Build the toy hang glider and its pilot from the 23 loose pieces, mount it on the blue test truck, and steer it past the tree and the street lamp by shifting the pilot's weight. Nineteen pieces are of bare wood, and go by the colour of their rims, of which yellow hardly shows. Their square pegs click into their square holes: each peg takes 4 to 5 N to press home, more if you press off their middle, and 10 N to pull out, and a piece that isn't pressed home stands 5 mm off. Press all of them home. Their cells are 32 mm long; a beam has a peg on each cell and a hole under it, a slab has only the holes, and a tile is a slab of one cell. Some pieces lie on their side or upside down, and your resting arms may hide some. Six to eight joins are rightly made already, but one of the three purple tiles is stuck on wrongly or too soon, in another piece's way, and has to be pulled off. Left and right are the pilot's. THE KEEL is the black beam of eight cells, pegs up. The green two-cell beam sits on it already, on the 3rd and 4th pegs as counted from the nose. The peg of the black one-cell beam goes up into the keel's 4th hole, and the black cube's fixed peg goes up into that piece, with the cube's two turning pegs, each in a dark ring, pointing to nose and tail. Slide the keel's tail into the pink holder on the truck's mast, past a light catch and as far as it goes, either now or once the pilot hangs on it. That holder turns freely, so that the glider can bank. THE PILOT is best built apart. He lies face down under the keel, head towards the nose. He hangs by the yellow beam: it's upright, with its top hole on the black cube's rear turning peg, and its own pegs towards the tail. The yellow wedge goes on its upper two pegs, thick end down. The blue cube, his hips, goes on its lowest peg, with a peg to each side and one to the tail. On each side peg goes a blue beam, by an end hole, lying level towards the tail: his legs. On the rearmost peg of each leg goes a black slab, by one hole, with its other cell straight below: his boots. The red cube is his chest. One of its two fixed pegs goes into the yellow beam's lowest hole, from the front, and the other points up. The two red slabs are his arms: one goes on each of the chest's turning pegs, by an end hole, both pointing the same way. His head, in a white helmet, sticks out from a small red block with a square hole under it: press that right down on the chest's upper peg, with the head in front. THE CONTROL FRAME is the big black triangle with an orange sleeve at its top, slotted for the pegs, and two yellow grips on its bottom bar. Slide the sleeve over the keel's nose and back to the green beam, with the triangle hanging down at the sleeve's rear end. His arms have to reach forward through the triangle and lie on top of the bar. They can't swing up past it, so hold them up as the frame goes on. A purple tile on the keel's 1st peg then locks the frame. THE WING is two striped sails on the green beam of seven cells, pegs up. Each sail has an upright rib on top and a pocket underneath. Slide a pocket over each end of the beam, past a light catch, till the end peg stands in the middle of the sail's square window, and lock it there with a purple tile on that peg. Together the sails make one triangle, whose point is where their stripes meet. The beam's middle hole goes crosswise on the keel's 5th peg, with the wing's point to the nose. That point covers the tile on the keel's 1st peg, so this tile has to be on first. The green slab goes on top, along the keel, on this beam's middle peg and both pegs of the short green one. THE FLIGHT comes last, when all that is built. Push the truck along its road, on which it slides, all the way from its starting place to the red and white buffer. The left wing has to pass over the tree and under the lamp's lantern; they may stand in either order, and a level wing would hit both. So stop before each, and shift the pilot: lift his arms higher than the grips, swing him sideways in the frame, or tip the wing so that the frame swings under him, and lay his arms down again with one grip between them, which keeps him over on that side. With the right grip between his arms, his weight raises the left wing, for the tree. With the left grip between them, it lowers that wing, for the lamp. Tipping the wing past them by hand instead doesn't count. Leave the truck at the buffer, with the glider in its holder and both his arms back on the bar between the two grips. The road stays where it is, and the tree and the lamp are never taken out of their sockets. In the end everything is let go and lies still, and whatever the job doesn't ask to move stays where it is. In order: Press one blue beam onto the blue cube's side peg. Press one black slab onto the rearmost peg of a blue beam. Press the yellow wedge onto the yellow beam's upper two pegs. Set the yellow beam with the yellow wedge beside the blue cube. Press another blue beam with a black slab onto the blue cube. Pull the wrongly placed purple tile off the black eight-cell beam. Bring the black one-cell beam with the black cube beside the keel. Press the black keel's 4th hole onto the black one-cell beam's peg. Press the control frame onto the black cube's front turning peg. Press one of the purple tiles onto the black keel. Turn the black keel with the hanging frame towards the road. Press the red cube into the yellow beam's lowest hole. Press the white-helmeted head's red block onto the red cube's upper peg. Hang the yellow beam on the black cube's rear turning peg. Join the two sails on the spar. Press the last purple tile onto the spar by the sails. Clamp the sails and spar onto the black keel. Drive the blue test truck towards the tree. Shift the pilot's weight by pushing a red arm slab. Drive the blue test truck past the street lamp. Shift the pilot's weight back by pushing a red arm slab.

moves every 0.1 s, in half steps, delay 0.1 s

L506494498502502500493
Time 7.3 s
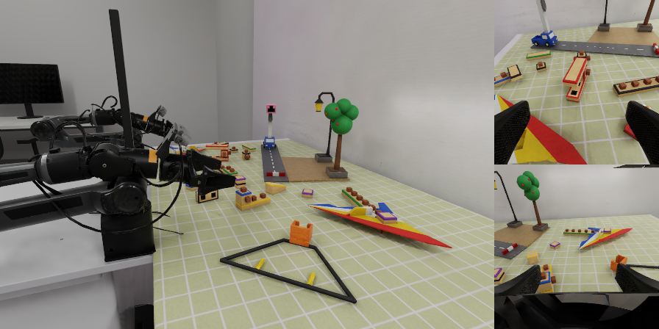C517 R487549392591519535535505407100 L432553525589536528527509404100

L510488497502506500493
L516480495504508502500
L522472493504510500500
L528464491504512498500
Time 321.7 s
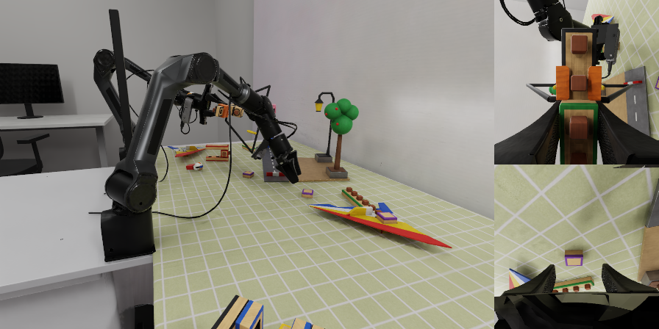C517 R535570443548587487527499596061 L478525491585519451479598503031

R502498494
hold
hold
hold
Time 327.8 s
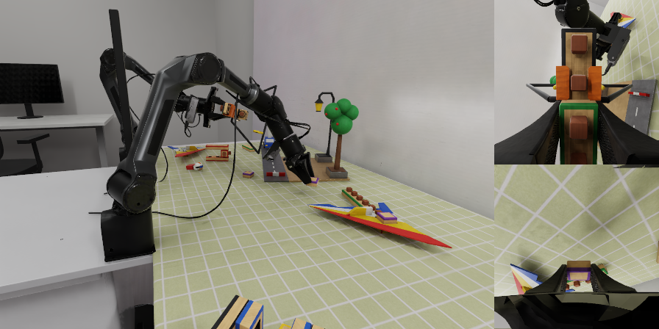C517 R543568436550586487544488589031 L484526490590510457478595477031

R495450490552562493490 L530516510460472502490
R488454495554564495490 L530516510464470502490
R488454501556564495490 L527516511468468502490
R486454507558564495490 L527516511470468504490
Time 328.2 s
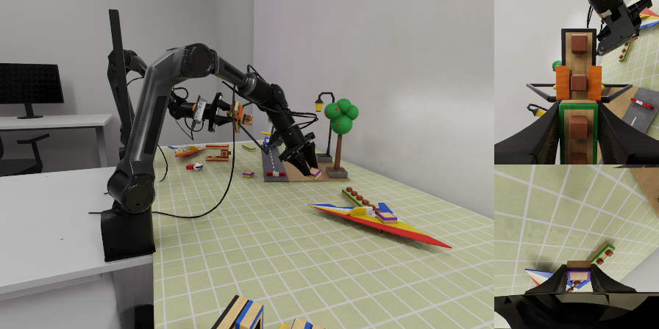C517 R543561434550586492569465563031 L489529490595504470482587454031

R485454511560562495490 L529514514472466503490
R481454515560562497490 L531512512474466503490
R479454519562560497490 L531506512476464501490
R475454523562560499490 L531504512476462501490
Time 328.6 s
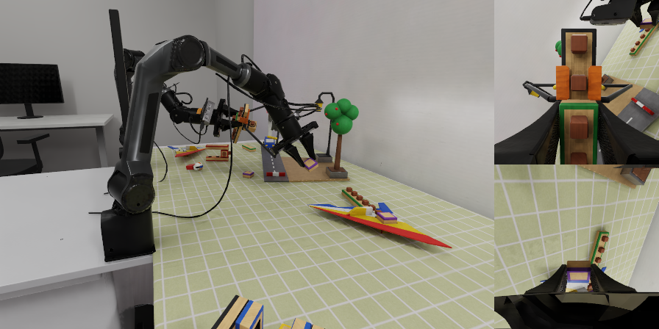C517 R540555435551586500583450523031 L494533491599505487488578438031

R473454527562558501490 L531504512476462501490
R470452531564558503490 L529504514476460501490
R468452534564556505490 L527506511476462503490
R464452540566556505490 L523506511478464503490
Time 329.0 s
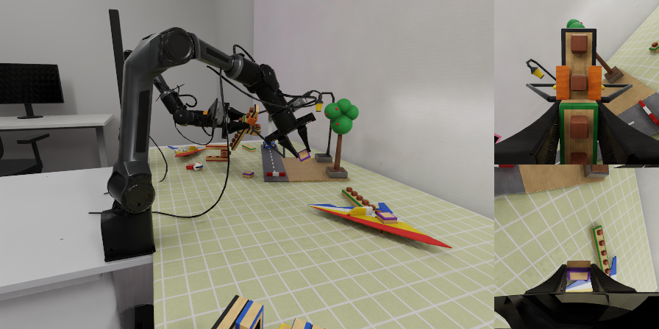C517 R536548437553585509584450478031 L500535492599507508501568427031

R462452542566554507490 L519506511480466503490
R458452546567554511490 L514504507484472503490
R455450548567552513490 L512504507486476503490
R451448554567552515490 L506500504492484502490
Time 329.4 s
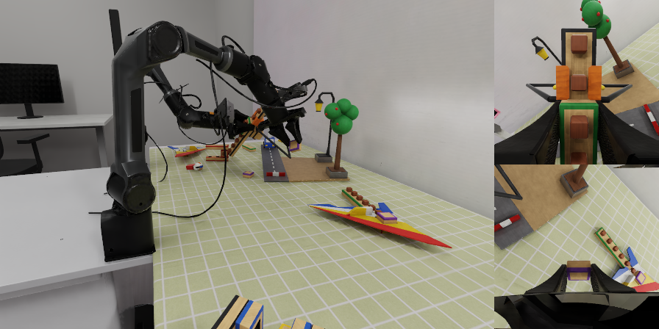C517 R531542442554582520572467439031 L503537493596513525513559420031

R449446557567550517490 L502498504498492500490
R443446563569548520490 L500494502
R438444567569546522490 L500492502
R430440574569544526490 L500490500
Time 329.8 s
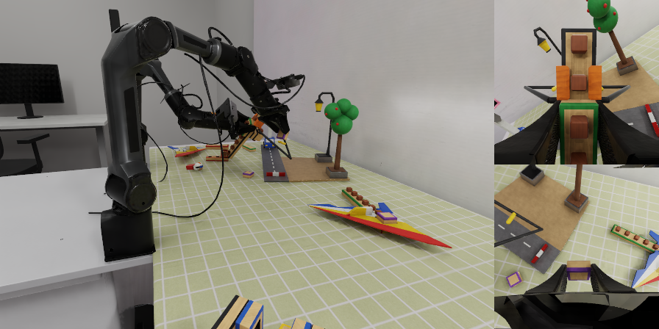C517 R523535451554578531552498415031 L504538493594515529516557419031

R424438578569542528490 L500492500
R415432592566536531490 L500492500
R409428599566532531490 L500492500
R419434600553520525490 L500490500
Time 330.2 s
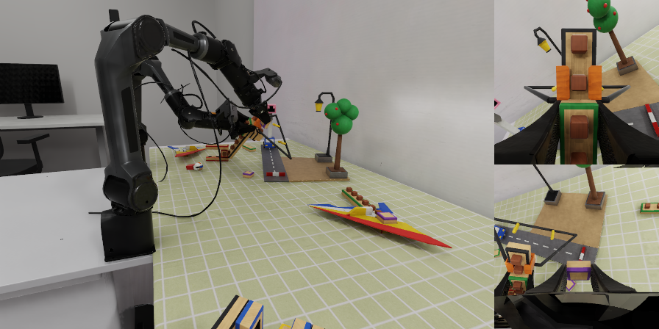C517 R510527464551573545528536411031 L504538493594515529516557419031

R429446594541510520490 L500492500
R476470575523502511490 L500492500
R515494557512500505490 L500492500
R524502533 L500494500
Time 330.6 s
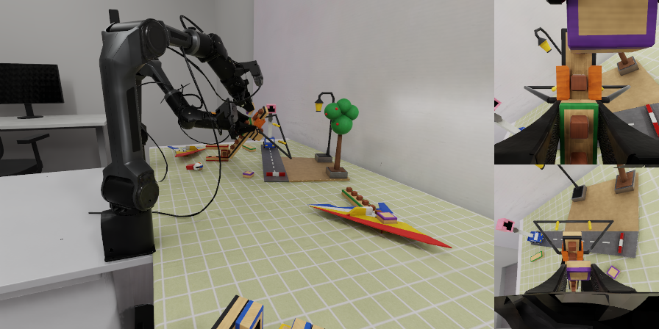C517 R501521478547567557518556419031 L504538493594514530516557419031

R515498519 L500492500
R503490510 L500492500
R499484510506498498490 L500494500
R499484510506498498490 L500492500
